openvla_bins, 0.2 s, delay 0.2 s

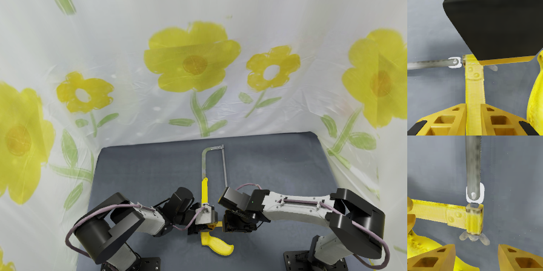R 105 332 876, -22 60 77, 97 10 20, 34. L 35 320 897, 84 31 44, -2 83 -55, 10. Camera 950, -2 -57 -82

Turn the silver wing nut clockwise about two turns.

128 128 128 128 128 128 92 128 128 128 128 128 128 28
